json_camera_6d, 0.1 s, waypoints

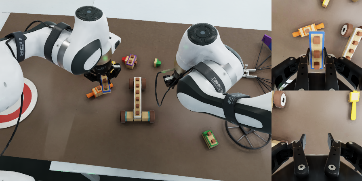R 167 -24 834, 1 32 95, 97 -23 6, 49. L -122 -36 851, 0 48 88, 98 -17 10, 31. Camera 859, -1 -49 -87
{"right": {"position": [0.167, -0.024, 0.834], "rotation": [-0.233, -0.920, 0.314, 0.972, -0.225, 0.062], "gripper": 0.049}, "left": {"position": [-0.122, -0.036, 0.851], "rotation": [-0.200, -0.862, 0.466, 0.980, -0.174, 0.099], "gripper": 0.031}}

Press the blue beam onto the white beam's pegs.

{"right": {"position": [0.227, -0.033, 0.838], "rotation": [-0.291, -0.874, 0.389, 0.957, -0.271, 0.108], "gripper": 0.049}, "left": {"position": [-0.062, -0.036, 0.851], "rotation": [-0.110, -0.863, 0.494, 0.994, -0.098, 0.050], "gripper": 0.000}}
